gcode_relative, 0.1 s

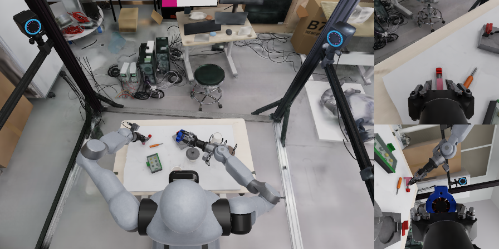R 559 28 204, 51 86 -6, 18 -4 98, 76. L 635 291 30, 41 -30 -86, -57 -82 1, 38. Camera -157 -11 1459, 54 0 -84, -1 -100 0

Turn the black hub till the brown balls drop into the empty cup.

T1 G91 G1 X-23.4 Y-0.7 Z-3.1 A-2.3 B1.1 C1.3 S35.3
T2 G91 G1 X-5.0 Y-0.7 Z15.8 A-0.7 B0.5 C0.1 S38.1
